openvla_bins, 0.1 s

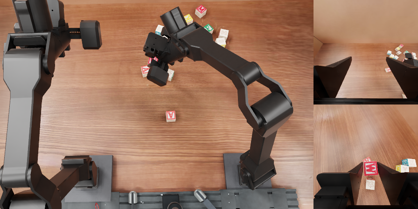R -15 -141 882, -56 11 82, 27 -91 31, 31. L -221 -193 675, 1 -52 85, 100 -1 -1, 86. Camera 894, -1 -31 -95

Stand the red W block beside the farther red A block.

129 147 125 128 126 121 80 128 128 128 128 128 128 255
